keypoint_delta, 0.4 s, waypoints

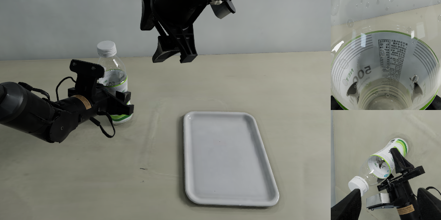R -20 199 375, -41 84 35, 33 49 -81, 63. L -126 380 440, 34 42 84, 93 0 -38, 59. Camera 470, 0 71 71, 100 0 0

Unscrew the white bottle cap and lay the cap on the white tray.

R500500500501502496498498504 L500500500462500516538500485
